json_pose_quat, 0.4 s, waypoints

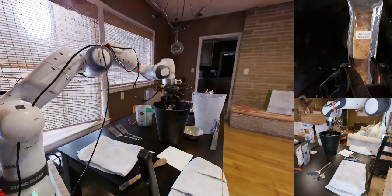R 776 -84 247, 10 -6 -99, -37 93 -9, 27. Camera -1 -580 522, 71 67 -22, 68 -73 1
{"arm": {"position": [0.776, -0.084, 0.247], "rotation": [0.046, -0.189, 0.980, -0.037], "gripper": 0.027}}

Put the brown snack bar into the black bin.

{"arm": {"position": [0.785, -0.081, 0.231], "rotation": [0.063, -0.187, 0.980, -0.022], "gripper": 0.065}}
